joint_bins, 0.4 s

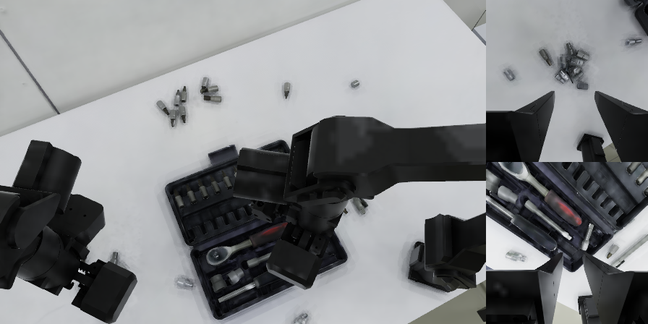R joints 10 78 54 -68 0 17, 119 -142 85, -1 -2 -100, 62 -79 1, 25. L joints 34 82 61 -70 0 15, 190 182 101, -1 1 -100, -76 -65 0, 50. Camera -5 26 703, 39 -18 -90, -43 -90 0

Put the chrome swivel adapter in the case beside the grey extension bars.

169 139 128 139 129 78 74 128 128 128 128 128 128 146
